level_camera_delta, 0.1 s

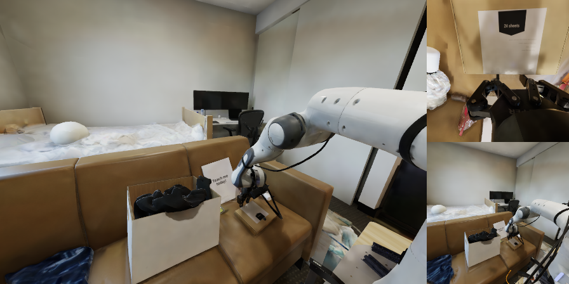R 212 672 784, -4 100 6, -79 0 -61, 61. Camera 736, 0 29 96, 100 -1 0

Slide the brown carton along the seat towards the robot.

R500505497499500500499
